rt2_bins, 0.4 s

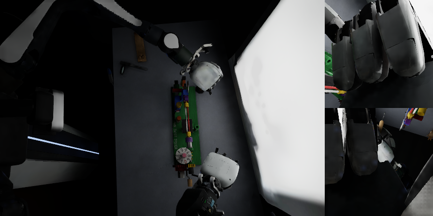R 510 -183 208, -17 9 -98, -71 -70 6, 89, tips 27 131 70, 31 14 79, 22 72 5, 35 72 -11, 51 70 -24. L 581 199 153, 2 1 -100, 61 -79 1, 14, tips 37 -91 70, 37 -50 71, 19 -71 12, 34 -70 -2, 41 -78 -26. Camera 358 -130 866, 3 29 -96, 99 -11 0

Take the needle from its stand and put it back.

0 128 128 128 128 128 128 2 128 128 128 128 128 128 128 128 128 128 128 128 128 128 128 130 134 111 129 128 133 255 128 128 128 128 128 128 128 128 128 128 128 128 128 128 128
